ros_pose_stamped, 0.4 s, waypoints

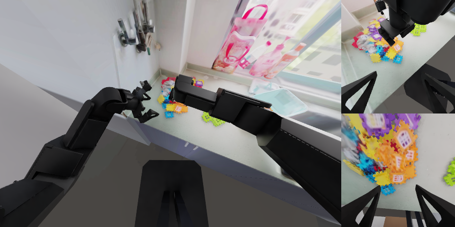R 560 -34 78, 13 1 -99, -31 -95 -5, 78. L 470 107 165, 34 -63 -70, -89 -46 -1, 99. Base. Camera 218 23 531, 51 0 -86, 1 -100 1
right_pose: {position: {x: 0.5597, y: -0.0339, z: 0.0782}, orientation: {x: -0.985, y: 0.160, z: -0.065, w: 0.015}}
right_gripper: {position: 0.0775}
left_pose: {position: {x: 0.4701, y: 0.1072, z: 0.1653}, orientation: {x: 0.786, y: -0.480, z: 0.337, w: 0.197}}
left_gripper: {position: 0.0990}
base: {forward: 0.0000, left: 0.0000, turn_left: 0.000}

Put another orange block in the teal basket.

right_pose: {position: {x: 0.5553, y: -0.0351, z: 0.0600}, orientation: {x: -0.984, y: 0.165, z: -0.059, w: 0.010}}
right_gripper: {position: 0.0782}
left_pose: {position: {x: 0.4704, y: 0.1076, z: 0.1646}, orientation: {x: 0.787, y: -0.479, z: 0.336, w: 0.197}}
